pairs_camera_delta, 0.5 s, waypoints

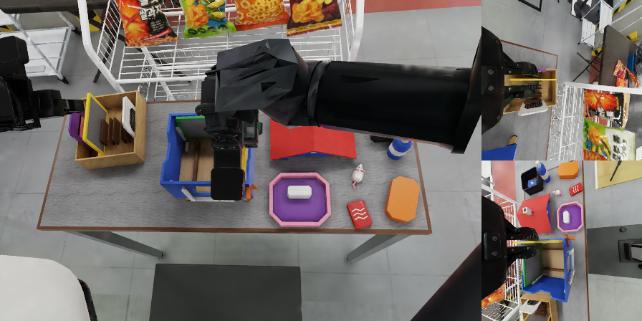R 7 -34 705, 12 17 98, -99 0 12, 6. L -407 -130 848, 7 -11 99, 99 -12 -8, 17. Camera 839, -12 -37 -92

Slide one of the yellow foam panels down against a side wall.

R: position x=+2 y=+4 z=+13 rotation rx=+0.1 ry=+0.1 rz=+0.1 grip=-6 | L: rotation rx=+0.0 ry=+0.1 rz=+0.0 grip=+1
